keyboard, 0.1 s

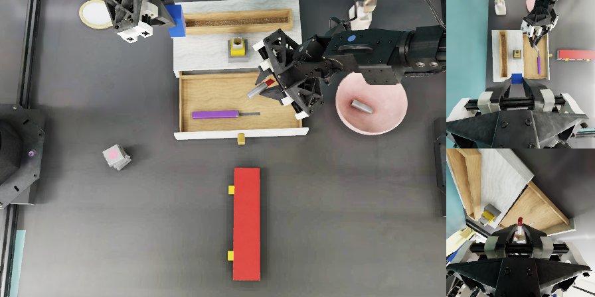R 53 740 302, -46 88 12, 53 38 -76, 11. L -108 616 378, 50 87 1, 3 0 -100, 25. Camera 804, -3 97 24, 100 4 0

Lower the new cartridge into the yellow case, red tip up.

R> a1 r4 w1 i3 q3 j1 x11 L> x11
